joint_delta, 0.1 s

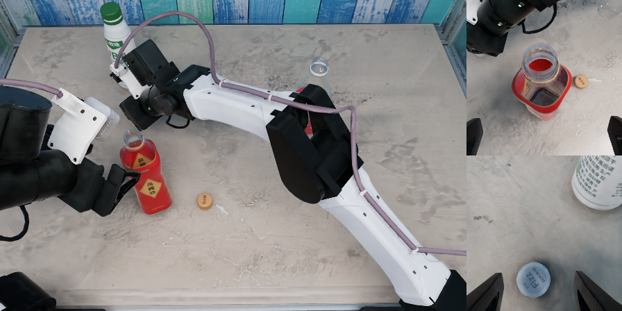R joints 49 150 129 -23 0 -1, 438 202 50, 46 53 -71, 76 -65 0, 50. L joints -34 41 47 -51 -1 1, 193 180 217, 60 -39 -70, -55 -84 0, 90. Camera -114 0 700, 55 0 -83, 0 -100 0

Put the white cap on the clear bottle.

R502510494517504503499 L509495465554511509501
